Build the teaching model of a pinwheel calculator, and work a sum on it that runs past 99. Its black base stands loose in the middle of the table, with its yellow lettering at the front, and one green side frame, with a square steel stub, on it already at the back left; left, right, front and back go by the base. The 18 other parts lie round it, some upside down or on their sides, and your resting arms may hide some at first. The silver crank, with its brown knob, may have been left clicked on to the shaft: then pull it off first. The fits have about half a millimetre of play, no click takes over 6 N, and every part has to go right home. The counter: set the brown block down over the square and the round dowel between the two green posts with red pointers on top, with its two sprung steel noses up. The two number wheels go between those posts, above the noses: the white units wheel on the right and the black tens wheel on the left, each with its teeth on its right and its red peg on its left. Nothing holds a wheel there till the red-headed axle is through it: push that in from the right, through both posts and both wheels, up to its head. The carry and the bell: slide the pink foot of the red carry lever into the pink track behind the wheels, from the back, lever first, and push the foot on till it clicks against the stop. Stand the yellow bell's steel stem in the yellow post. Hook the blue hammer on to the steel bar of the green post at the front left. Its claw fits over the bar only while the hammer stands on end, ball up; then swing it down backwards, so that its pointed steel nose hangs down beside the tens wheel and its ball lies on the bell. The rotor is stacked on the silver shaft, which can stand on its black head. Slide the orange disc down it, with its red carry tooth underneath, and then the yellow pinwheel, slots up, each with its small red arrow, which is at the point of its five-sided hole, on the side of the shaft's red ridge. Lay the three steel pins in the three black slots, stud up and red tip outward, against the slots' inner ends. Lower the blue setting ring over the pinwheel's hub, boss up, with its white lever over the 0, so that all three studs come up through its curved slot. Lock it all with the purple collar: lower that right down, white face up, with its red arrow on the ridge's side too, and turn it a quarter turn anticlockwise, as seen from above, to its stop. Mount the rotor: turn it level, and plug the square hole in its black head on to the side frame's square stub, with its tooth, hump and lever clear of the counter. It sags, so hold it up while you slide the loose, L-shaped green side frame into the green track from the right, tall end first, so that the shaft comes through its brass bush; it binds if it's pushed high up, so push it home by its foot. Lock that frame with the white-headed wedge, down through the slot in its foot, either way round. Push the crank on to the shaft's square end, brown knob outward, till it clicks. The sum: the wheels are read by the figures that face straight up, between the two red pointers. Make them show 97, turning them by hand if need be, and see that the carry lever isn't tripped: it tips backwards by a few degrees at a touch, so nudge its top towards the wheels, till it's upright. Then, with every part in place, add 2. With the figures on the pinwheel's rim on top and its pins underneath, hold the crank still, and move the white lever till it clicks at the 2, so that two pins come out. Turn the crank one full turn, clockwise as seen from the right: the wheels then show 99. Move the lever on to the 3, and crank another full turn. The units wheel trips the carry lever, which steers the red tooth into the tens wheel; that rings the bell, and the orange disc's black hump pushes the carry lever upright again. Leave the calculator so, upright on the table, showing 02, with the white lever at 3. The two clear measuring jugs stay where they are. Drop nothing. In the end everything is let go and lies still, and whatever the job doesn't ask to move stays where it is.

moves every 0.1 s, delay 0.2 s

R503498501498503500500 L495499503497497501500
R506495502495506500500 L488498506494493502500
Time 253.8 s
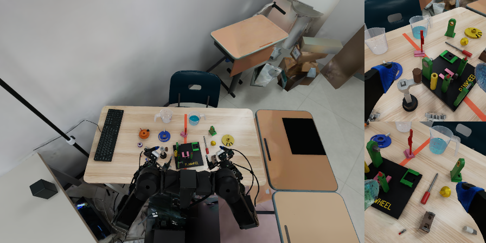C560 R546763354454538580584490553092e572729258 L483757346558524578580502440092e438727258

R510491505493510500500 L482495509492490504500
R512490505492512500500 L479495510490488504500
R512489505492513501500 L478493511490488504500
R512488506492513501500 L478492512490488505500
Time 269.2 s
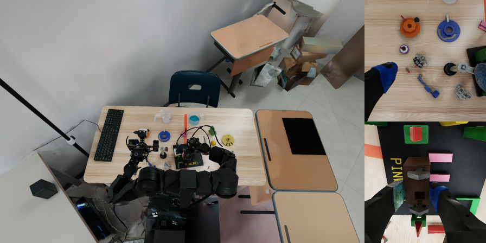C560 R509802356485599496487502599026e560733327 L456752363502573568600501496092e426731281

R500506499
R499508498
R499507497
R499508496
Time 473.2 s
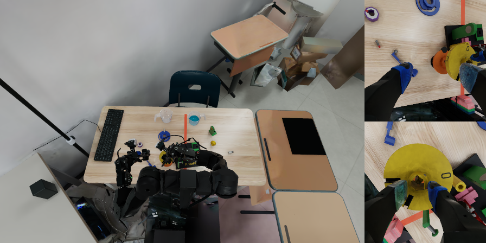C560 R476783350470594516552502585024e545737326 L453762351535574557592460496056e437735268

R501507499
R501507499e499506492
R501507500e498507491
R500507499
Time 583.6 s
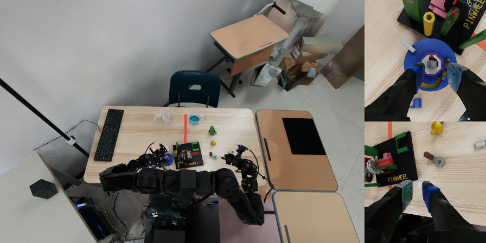C560 R566765347467575557590543496010e578727262 L482784345549578538560501420027e417717298

hold
hold
hold
hold
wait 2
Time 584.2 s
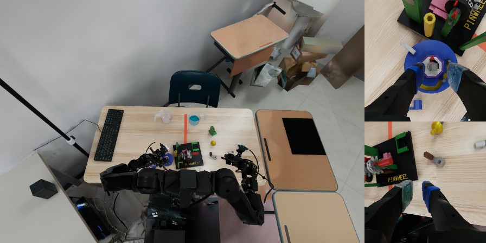C560 R566765347467575557590543496010e578727262 L482784345549578538560501420027e417718298

hold
L499501500500500500473
L499500500500500500473
L500500500500500499488
L500500499500500499493
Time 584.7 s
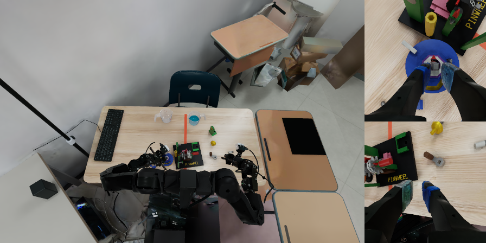C560 R566765347467575557590543496010e578727262 L482785345549579538560502420011e417718298

L500500499500500500493
L501500500500500500493
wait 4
L500490500
L500481500
L501468501
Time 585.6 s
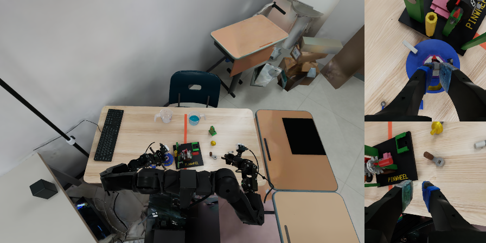C560 R566765347467575557590543496010e578727262 L482785345549578538560502420009e417718298

L503457506503500498493
L504453507504500498493
L504454506504501499493
L511456505505505500493
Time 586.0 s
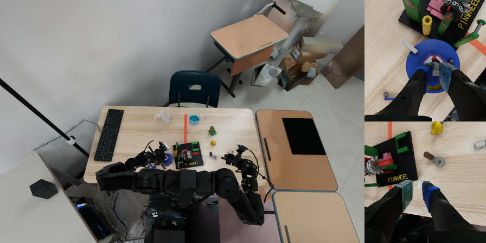C560 R566765347467575557590543496010e578727262 L481776343548580535560499420009e415712298

L517458504506508501493
L528468501507513502493
L536477500508518503493
L541483499508519502493
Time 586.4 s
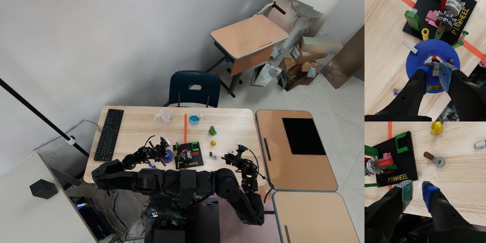C560 R566765347467575557590543496010e578727262 L484761343547582534554504416009e414707298

L540486499508519502493
L540488497507519503493
L540489497508519503493e529529532
L540488498508519503493e531523533
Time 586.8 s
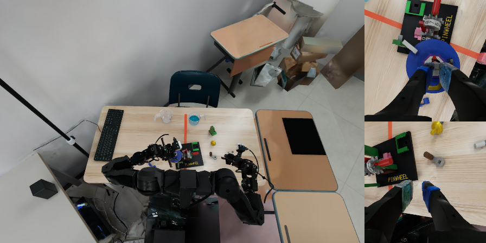C560 R566765347467575557590543496010e578727262 L496757340549583527530513406009e421719308

L539490497507518503493
L538490498507519504493
L537491498507519504493
L537490498507518504493e532489537
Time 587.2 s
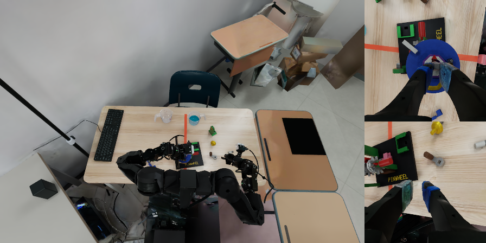C560 R566765347467575557590543496010e578727262 L509756337550584520503522402009e433727321

L535491497507517504493e530483534
L522493500505511502493
L519494501504509501493
L518495500504509502493
